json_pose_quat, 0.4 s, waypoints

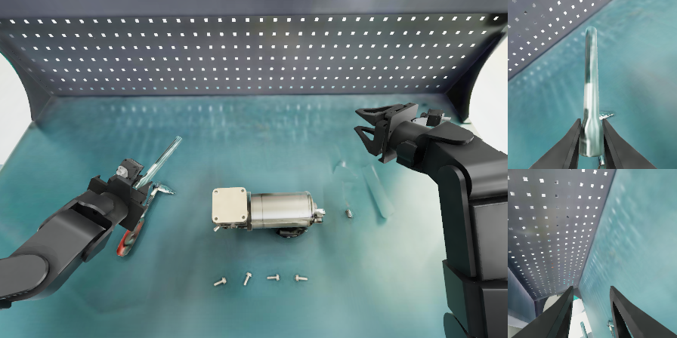R 549 -204 214, 80 43 -42, -37 -20 -91, 38. L 436 261 152, 80 -15 -58, -43 -81 -39, 22. Base. Camera 217 26 578, 51 0 -86, -1 -100 0
{"right": {"position": [0.549, -0.204, 0.214], "rotation": [0.463, -0.723, 0.433, -0.276], "gripper": 0.038}, "left": {"position": [0.436, 0.261, 0.152], "rotation": [0.073, -0.836, 0.298, -0.454], "gripper": 0.022}, "base": [0.000, 0.000, 0.000]}

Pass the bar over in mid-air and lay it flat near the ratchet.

{"right": {"position": [0.549, -0.205, 0.214], "gripper": 0.040}, "left": {"position": [0.378, 0.373, 0.083], "rotation": [-0.010, -0.899, 0.151, -0.411], "gripper": 0.000}, "base": [0.000, 0.000, -0.001]}
